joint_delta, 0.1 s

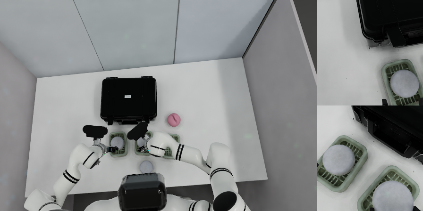R joints 43 117 -135 -77 27 70 33, 312 2 75, 22 16 -96, 57 -82 -1, 62. L joints -18 -105 119 106 -21 -84 -33, 307 180 110, 27 -5 -96, -22 -98 -1, 61. Camera 40 -47 1322, 35 -2 -94, -9 -100 -1

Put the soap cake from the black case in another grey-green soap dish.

R506500499511502492500494 L500500500500500500500501
